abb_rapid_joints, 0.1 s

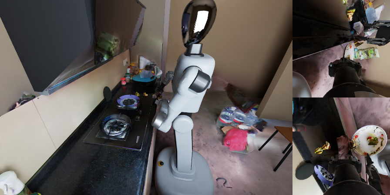R joints -113 66 73 121 147 -5 66, 248 -459 38, 49 7 -87, -83 35 -44, 46. L joints 43 -91 62 -77 -99 9 -23, 141 -398 -52, 0 -81 -58, -32 -55 77, 4. Camera 147 849 728, 14 -87 -48, -99 -16 0
T_ROB_R: MoveAbsJ [-112.8,66.4,72.6,120.9,147.1,-4.9,65.5], vmax, fine, tool0;
T_ROB_R: g_MoveTo 45.9;
T_ROB_L: MoveAbsJ [43.2,-91.4,62.0,-77.0,-98.8,8.6,-23.2], vmax, fine, tool0;
T_ROB_L: g_MoveTo 3.6;

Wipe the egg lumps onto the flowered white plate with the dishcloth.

T_ROB_R: MoveAbsJ [-113.0,66.9,74.4,122.2,147.9,-5.1,67.4], vmax, fine, tool0;
T_ROB_R: g_MoveTo 1.0;
T_ROB_L: g_MoveTo 0.0;
